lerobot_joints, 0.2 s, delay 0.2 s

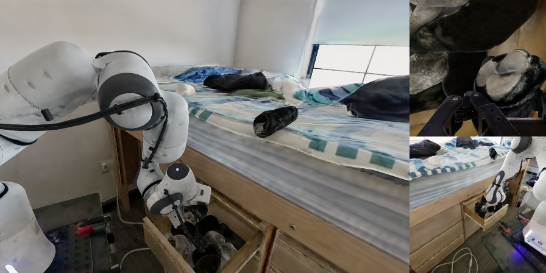R joints -22 54 18 -130 -16 202 -2, 548 58 -483, 36 26 -90, -10 97 24, 53. Camera 201 -520 176, 50 77 -40, 85 -52 6
{"j1.pos": -22.2, "j2.pos": 53.7, "j3.pos": 17.5, "j4.pos": -130.5, "j5.pos": -16.1, "j6.pos": 201.7, "j7.pos": -2.2, "grip.pos": 60}

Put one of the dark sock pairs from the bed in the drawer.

{"j1.pos": -25.9, "j2.pos": 71.4, "j3.pos": 22.1, "j4.pos": -113.7, "j5.pos": -21.9, "j6.pos": 200.3, "j7.pos": -5.5, "grip.pos": 15}
